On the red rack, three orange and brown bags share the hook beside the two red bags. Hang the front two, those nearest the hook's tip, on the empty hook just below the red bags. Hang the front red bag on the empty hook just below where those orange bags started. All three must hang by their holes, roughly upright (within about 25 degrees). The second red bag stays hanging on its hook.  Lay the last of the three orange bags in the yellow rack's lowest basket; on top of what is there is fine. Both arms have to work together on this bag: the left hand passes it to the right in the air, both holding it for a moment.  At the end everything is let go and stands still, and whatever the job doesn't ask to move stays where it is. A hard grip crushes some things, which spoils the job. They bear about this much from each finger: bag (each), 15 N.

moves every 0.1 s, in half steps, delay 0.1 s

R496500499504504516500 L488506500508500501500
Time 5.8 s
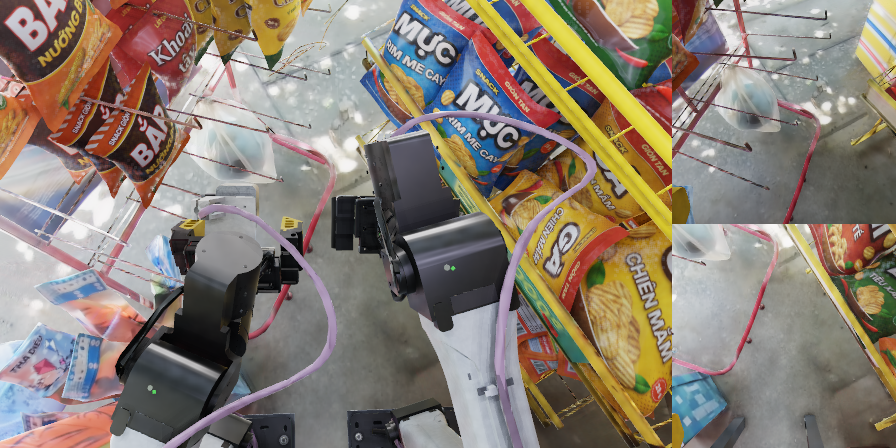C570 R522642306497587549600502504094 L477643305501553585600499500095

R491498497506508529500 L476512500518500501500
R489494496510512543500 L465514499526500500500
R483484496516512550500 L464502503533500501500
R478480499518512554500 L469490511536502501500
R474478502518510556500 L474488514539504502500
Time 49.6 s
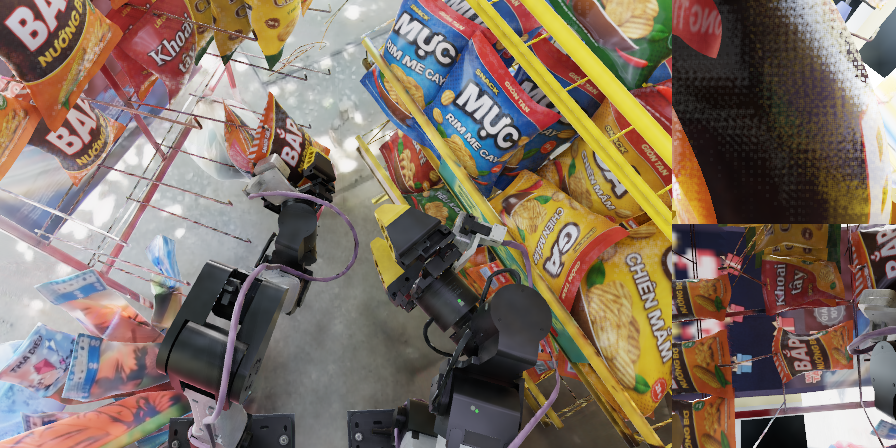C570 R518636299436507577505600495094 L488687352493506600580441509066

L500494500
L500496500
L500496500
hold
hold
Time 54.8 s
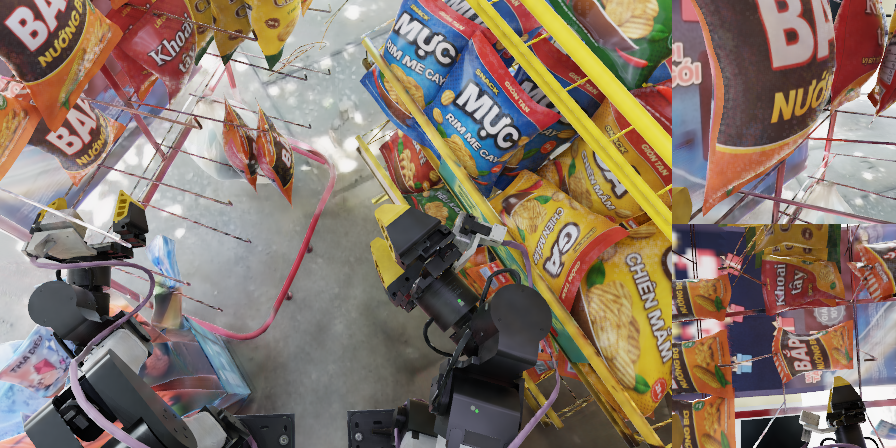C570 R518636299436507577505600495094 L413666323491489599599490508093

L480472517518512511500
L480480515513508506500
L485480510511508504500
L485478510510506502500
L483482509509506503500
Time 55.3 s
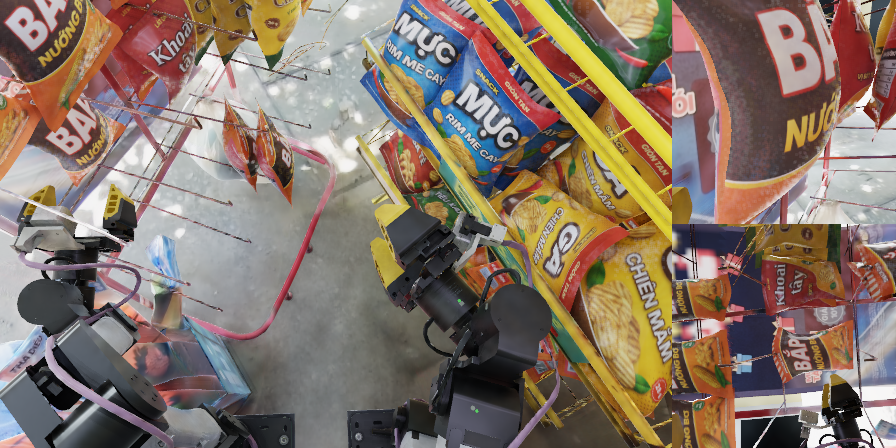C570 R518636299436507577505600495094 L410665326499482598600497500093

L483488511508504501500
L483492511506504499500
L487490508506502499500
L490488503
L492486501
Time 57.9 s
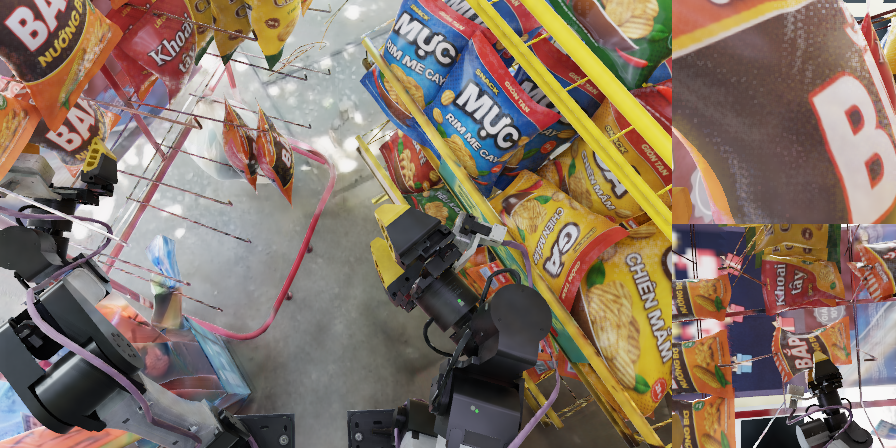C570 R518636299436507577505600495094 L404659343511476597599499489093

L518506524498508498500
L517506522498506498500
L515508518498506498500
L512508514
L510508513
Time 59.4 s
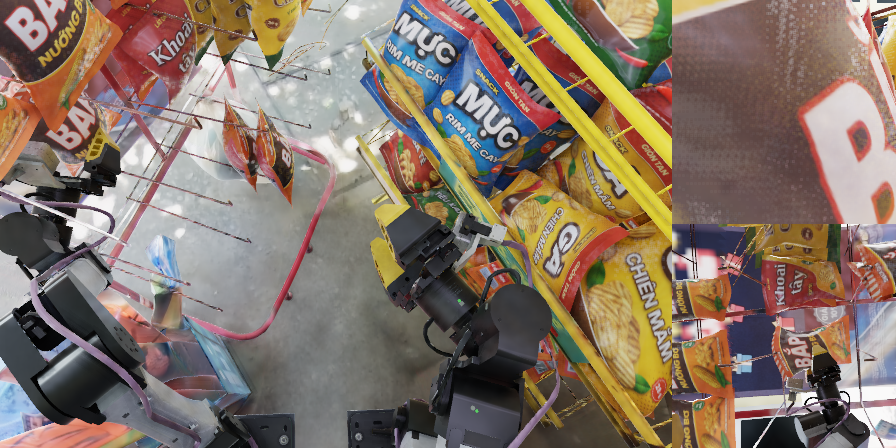C570 R518636299436507577505600495094 L406659347513477596599497486088

L502506500
L502506500
L502506500
L502504500
L502504500
L502504500
L502504500
L502504500
L502504500
L502504500
L502504500
L502504500
L502504500
L502504500
L502504500
L521494493494502487500
L540486486488502475500
L563476474484502462500
L580468470483504454500
L560470479489502465500
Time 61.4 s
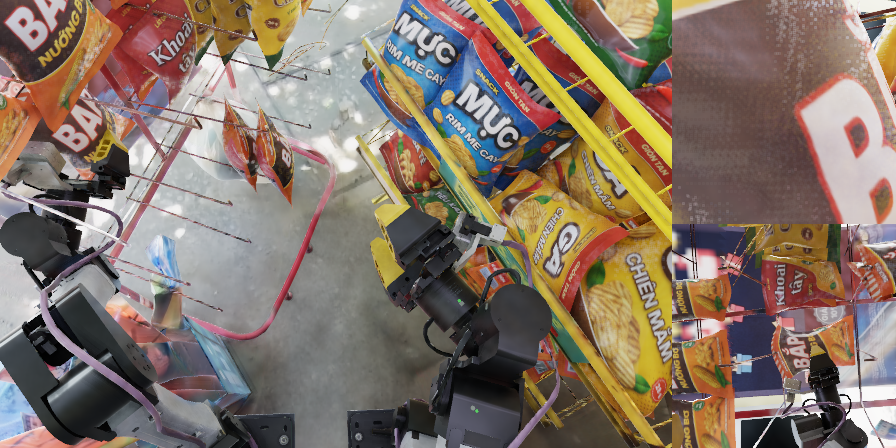C570 R518636299436507577505600495094 L412658345510482598598486487088

L555466478488500463500
L553462474488498459500
L569458472490494449500
L575456473491492441500
L568458482497482438500
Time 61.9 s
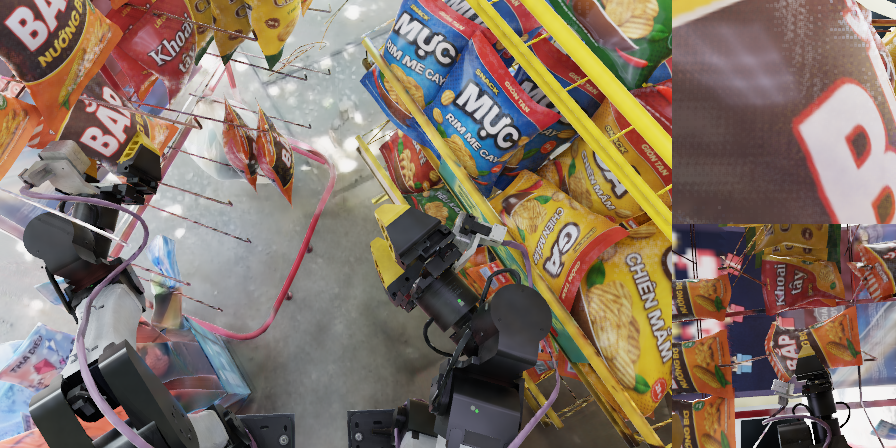C570 R518636299436507577505600495094 L427652340510489599593465487088

L561460489501476437500
L558460495505468437500
L556458498507464436500
L554462498510464444500
L538454498517458453500
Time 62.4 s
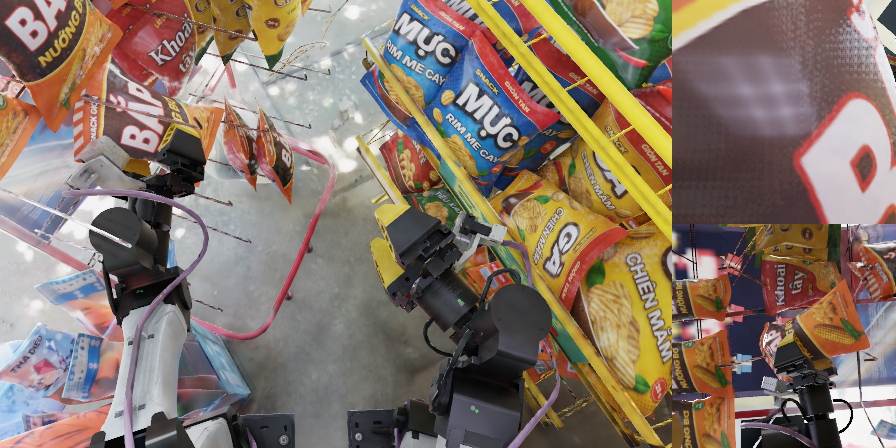C570 R518636299436507577505600495094 L444646340495490599579439498088

L534460487515462467500
L541462478515466476500
L533466475511476482500
L537470466508486487500
L540472460505492491500
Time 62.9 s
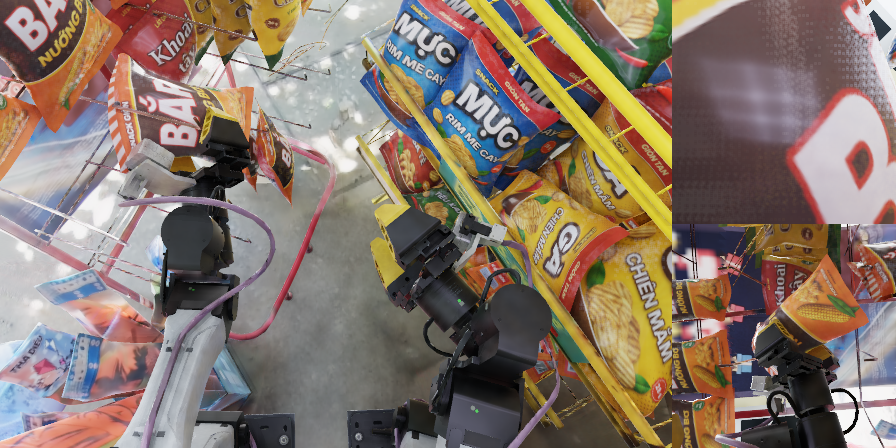C570 R518636299436507577505600495094 L457641339479487597571430505088

L537474462505494491500
L542474459503498493500
L542476455499500496500
L536476458
L538476458499500496500
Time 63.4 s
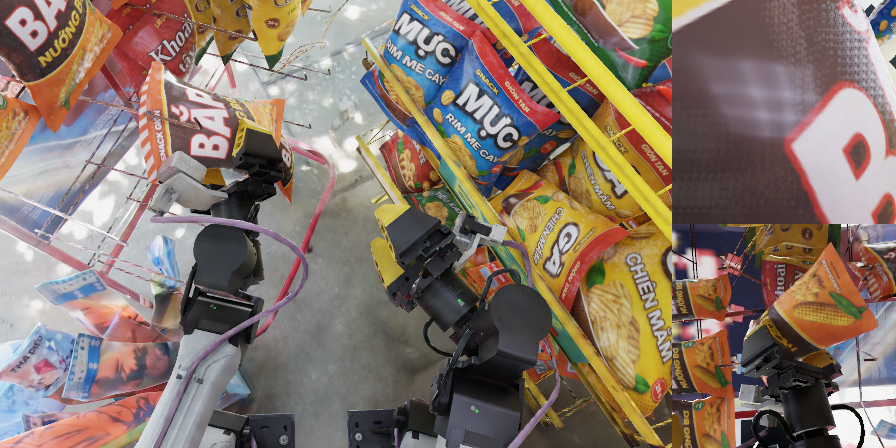C570 R518636299436507577505600495094 L471638331485488598571430503088

L531478463499498496500
L531478463497498496500
L522478472
L515478478499498494500
L511478482499498494500
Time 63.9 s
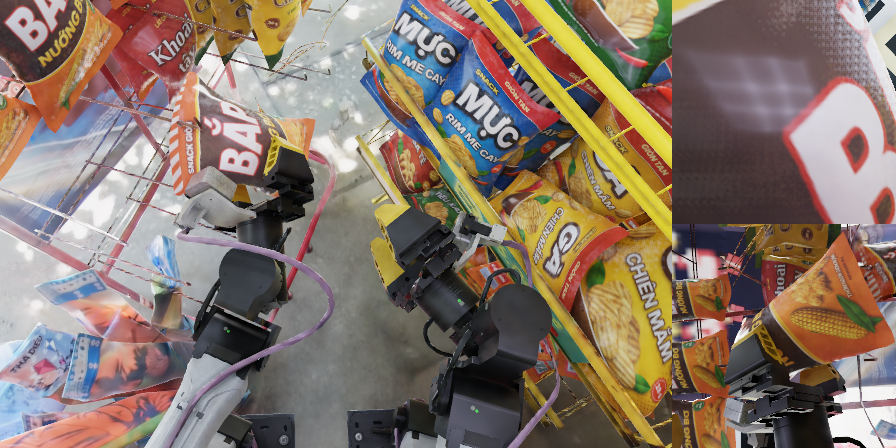C570 R518636299436507577505600495094 L478636326487491599573432503088

L513478482499500494500
L513478482501500494500
L510478484501498492500
L508480487501498492500
L508480487501498492500
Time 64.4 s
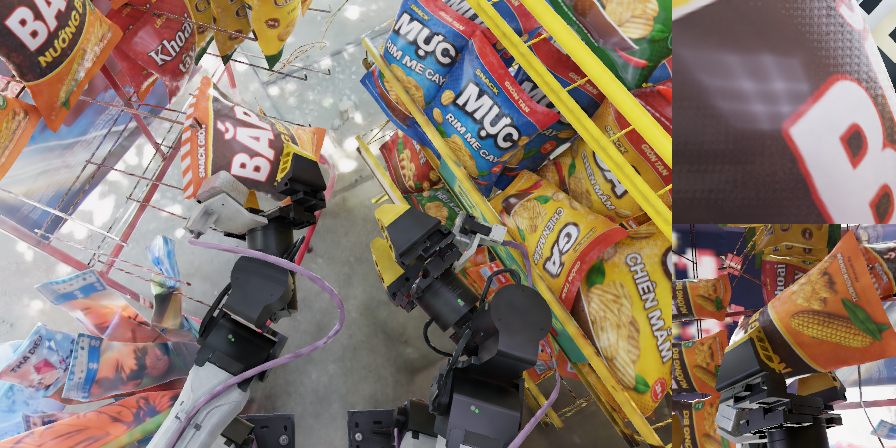C570 R518636299436507577505600495094 L482636323489494599574433504088

L508480487503498491500
L504480489503498491500
L501482492504498489500
L497482494504498489500
L495482495504498489500
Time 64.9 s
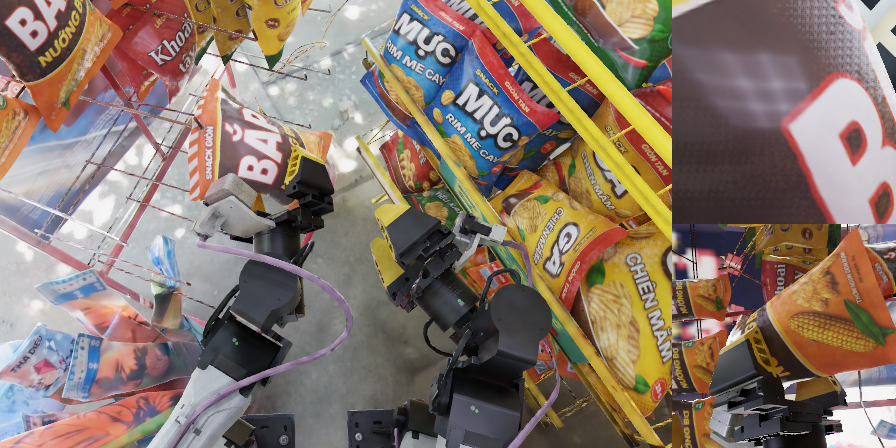C570 R518636299436507577505600495094 L484635322490495599574433504088

L495482495504498489500
L495482495504498489500
L495482497505498491500
L493484497505498491500
L493484497505498493500
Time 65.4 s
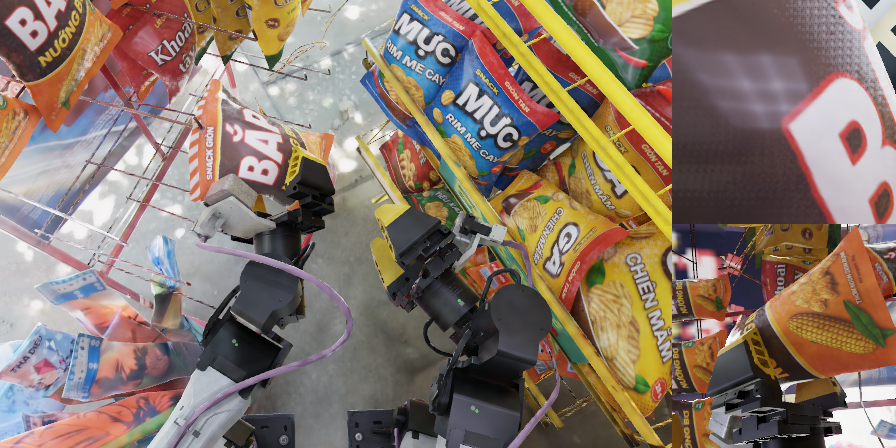C570 R518636299436507577505600495094 L485635322490495599574432504088

L494486499505498493500
L494486499505498495500
L492488499505496495500
L492488499504496497500
L494488499
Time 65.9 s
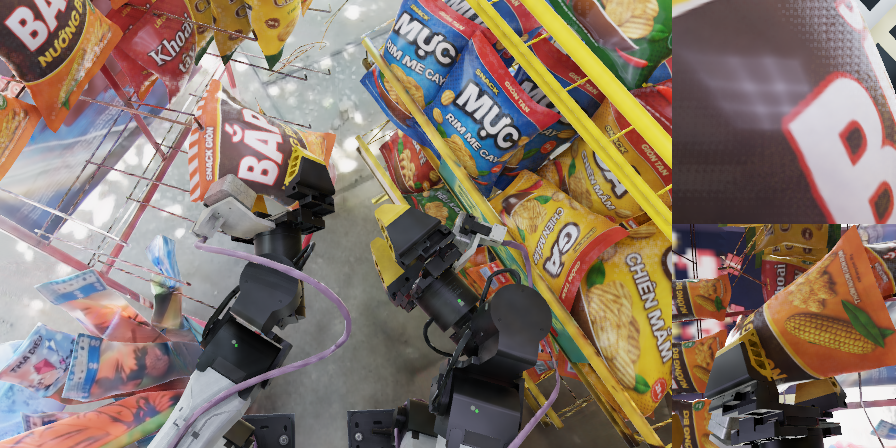C570 R518636299436507577505600495094 L485635322490495599572431504088

L494488499
L494490499
L496490499
L496490501
L498490500
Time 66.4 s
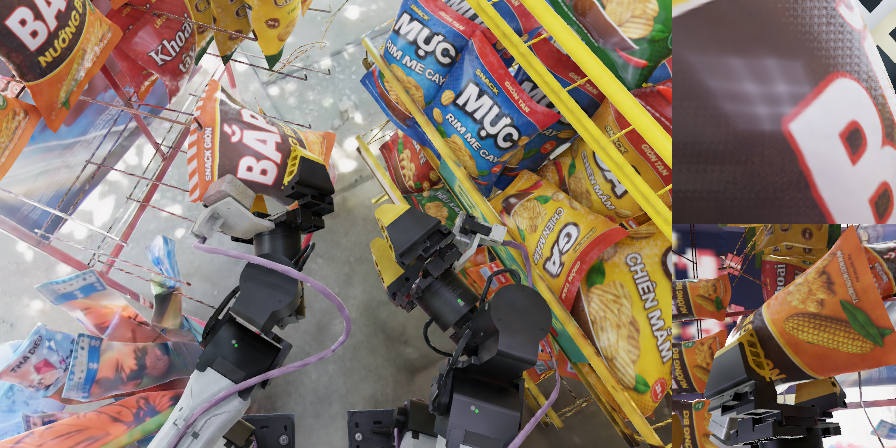C570 R518636299436507577505600495094 L485634322489495599572430504088

L498492500
L500496500
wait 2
R503506495502500502500 L500476498
R504510489505502503500 L500456498500502500500
R506516485507502505500 L502438498
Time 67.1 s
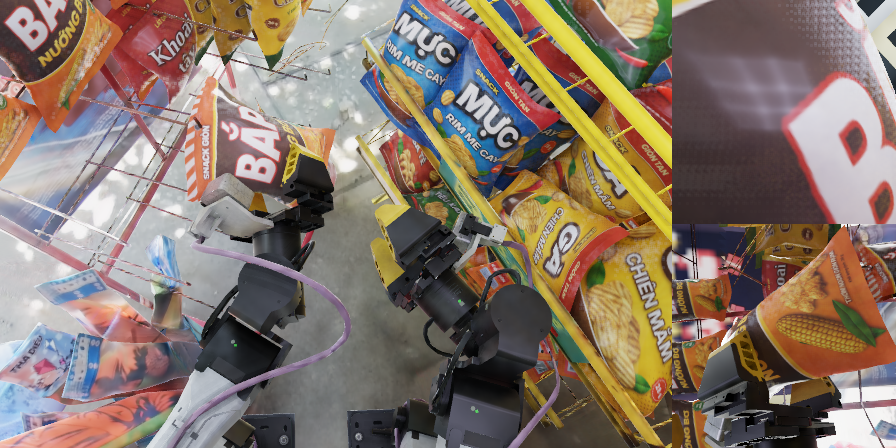C570 R518637299437507577505600495094 L484631322489493599571430503088

R505516481507502507500 L503438495
R503514481509500509500 L511458494490504501500
R503510481509500509500 L519476493486502504500
R503510481511500508500 L542508486486504504500
R503508481511500508500 L560532481484502502500
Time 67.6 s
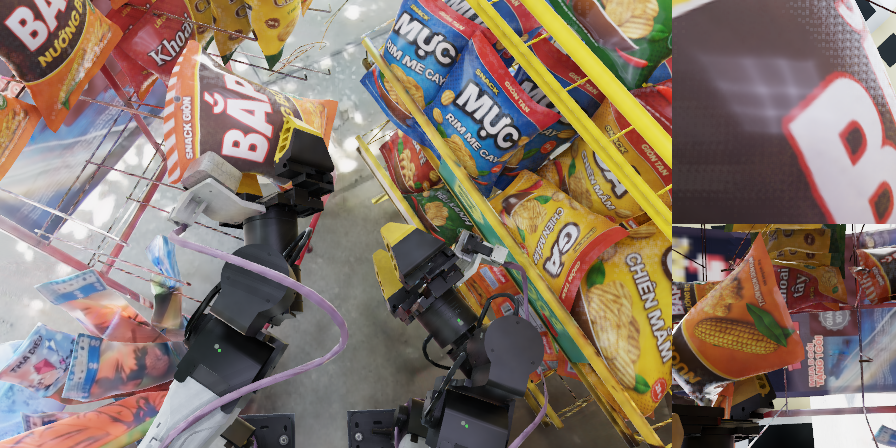C570 R520641295439501579501600500094 L485615320489489599569428499088

R503508479511500508500 L567562486477510493500
R503508479509500509500 L562572493471516482500
R503508479511500508500 L540570500468522472500
R503510479509500509500 L529564504465526467500
R500506486507498507500 L521564507464532463500
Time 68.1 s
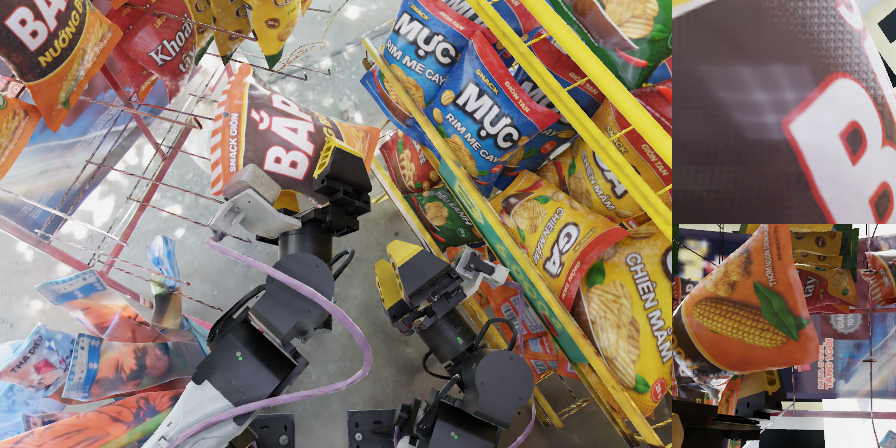C570 R521644292441493580496600506094 L496621317499500600563422501088

R499500492505498505500 L515564508462534461500
R497496496 L513564506460536460500
L514558502459536458500
L514552498461538457500
R500504498 L514548496461538455500
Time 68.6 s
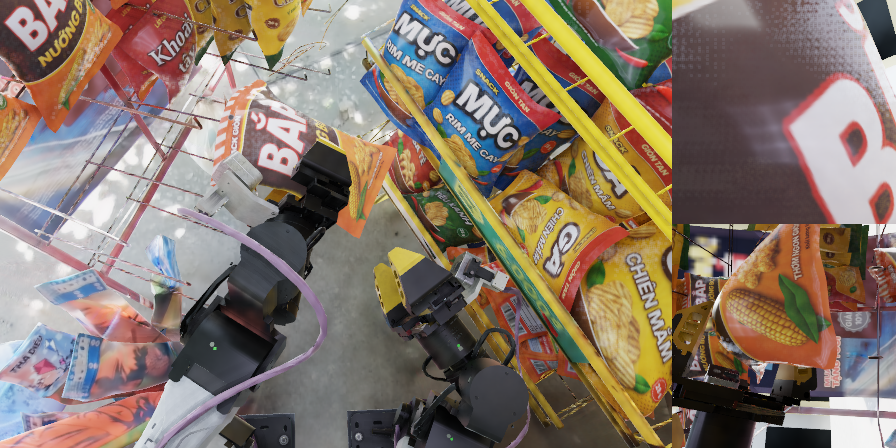C570 R521644291441489580494599509094 L495629320516517597545411508088

R500504498 L517538491469530466500
L519532489471528468500
L519528491473528470500
L508530497474524472500
L506532499474522472500
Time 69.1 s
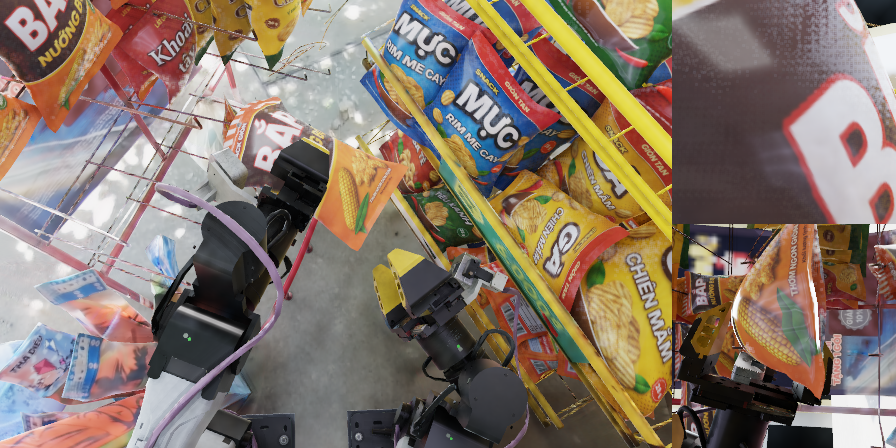C570 R521644290440489579494599509094 L494634320534527590528406517088

L510532497472524472500
L510530497472524472500
L509526495476520475500
L513520494481516483500
L515516492486512488500
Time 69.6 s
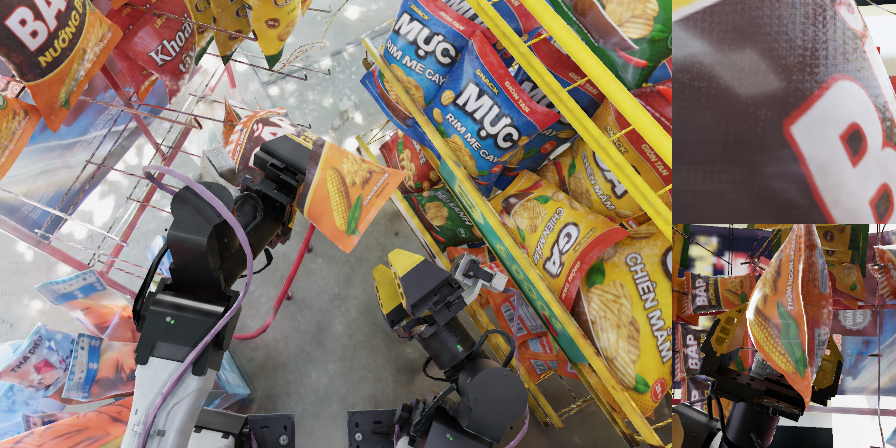C570 R521644290440489579494599509094 L492637321546531583517405526088

L511514494489508492500
L506512497491504493500
L502512500491502495500
L502512500491502495500
L500512500493502497500
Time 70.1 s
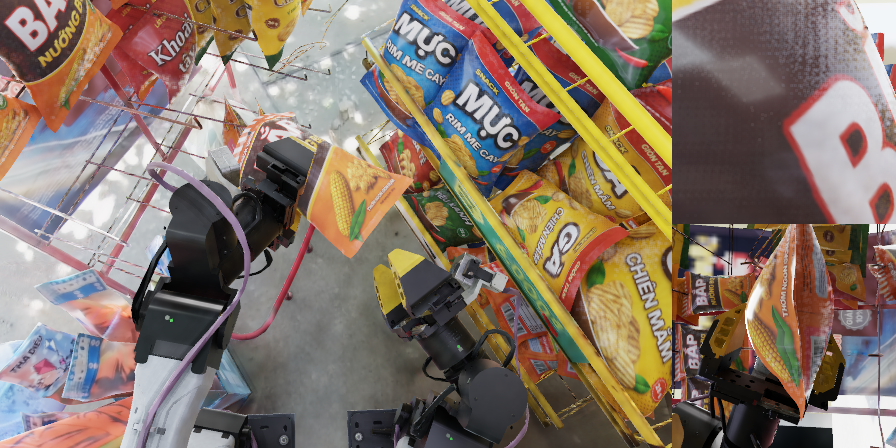C570 R521644290440489579494599509094 L494638321550532580515405528088

L500508500
hold
hold
hold
hold
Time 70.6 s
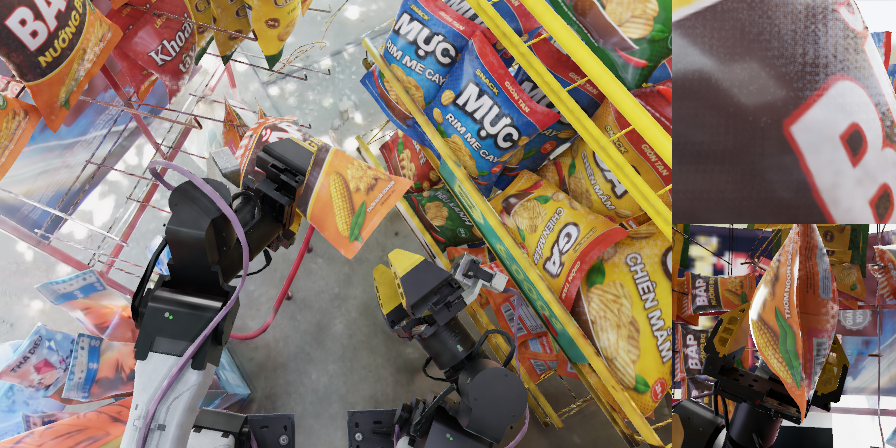C570 R521644290440489579494599509094 L494639321551533579514406530088

R490500526500498500500
R479498550502496502500
R472496573505496503495
R478490580508502501495
R492478558516508498495
R495464547520510497495
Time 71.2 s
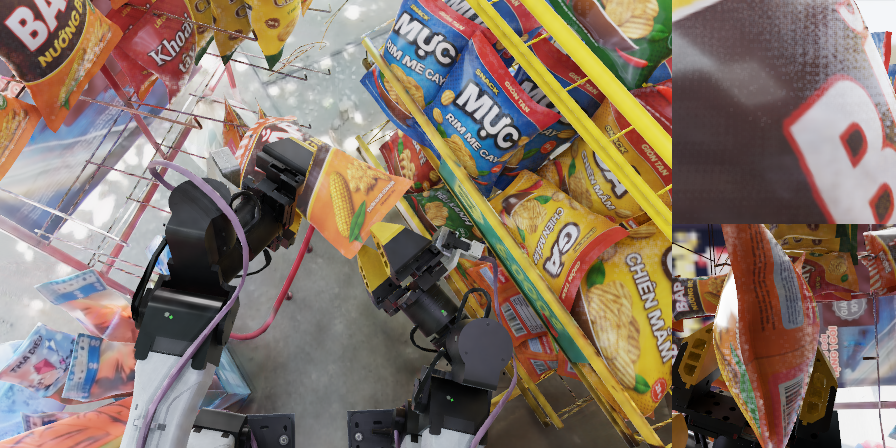C570 R516649300435493576490599501090 L494639321551533579514406530088

R491454538522508497495
R485452535520504497495
R487454534516504498495
R494460525516506498500
R493460521514506498500
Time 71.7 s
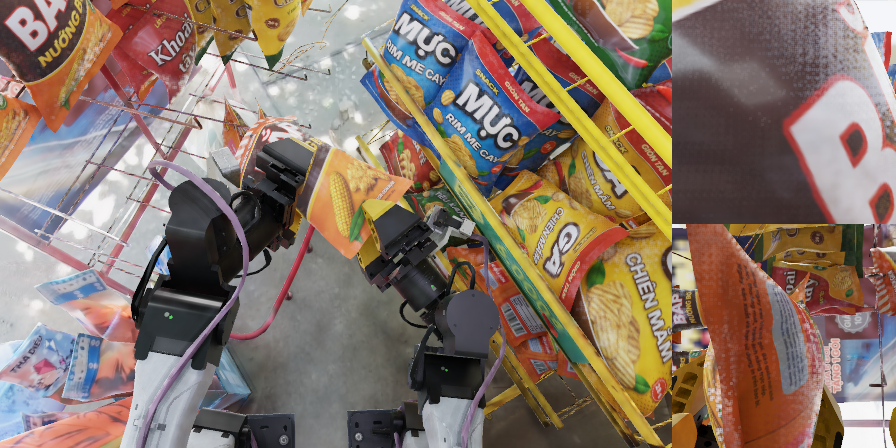C570 R514648308437491577490599504082 L494639321551533579514406530088

R492462517514504498500
R491462520514502498500
R491466522512502498500
R492468515512502498500
R492466511512502498495
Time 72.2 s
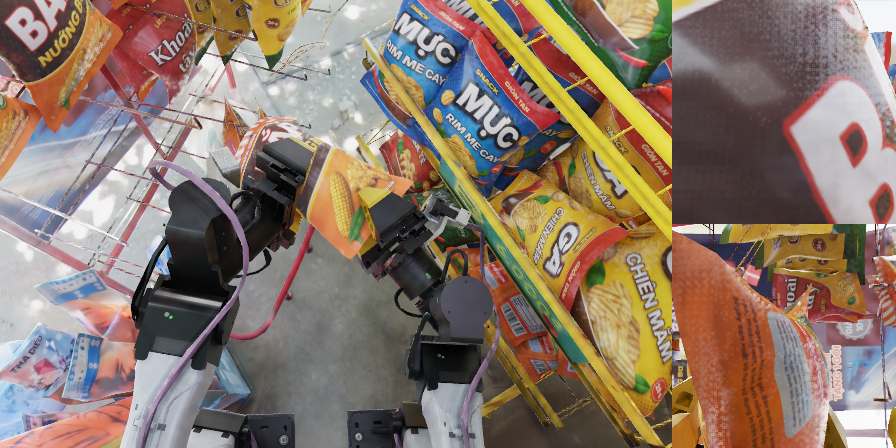C570 R513648311438491578491599504082 L494639321551533579514406530088

R491464509512502498495
R493466509512502498495
R495468507512502498495
R497470507510502499495
R495472505510500499495
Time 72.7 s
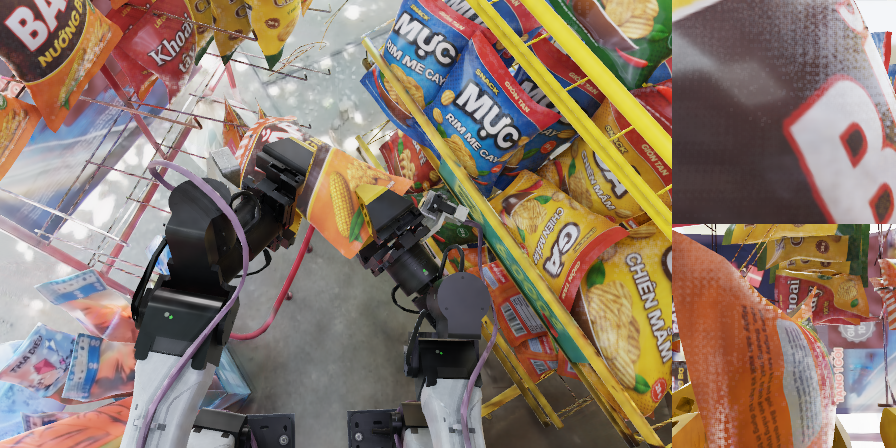C570 R512647312438490578491599505074 L494639321551533579514406530088

R495472505510500497495
R496476503508500497495
R498484502506500499495
R500496500502500500495
R500502500500500500495
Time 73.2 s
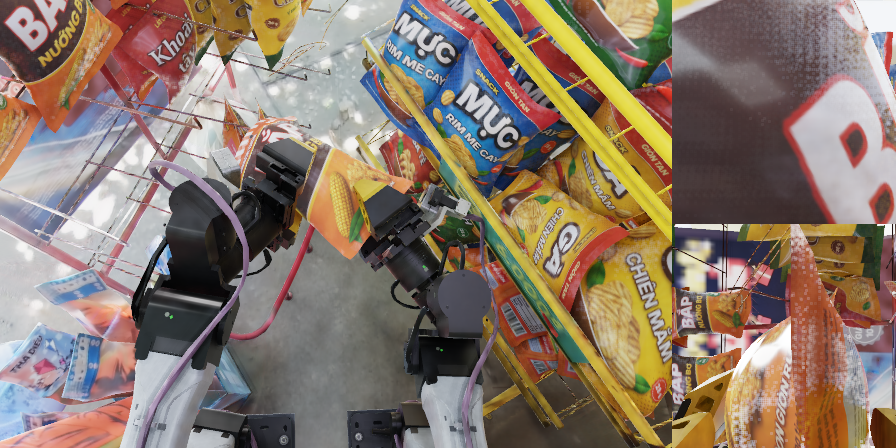C570 R511643313438487578492599510066 L494639321551533579514406530088

R500502500500500500495
R500502500500500500495
hold
hold
hold
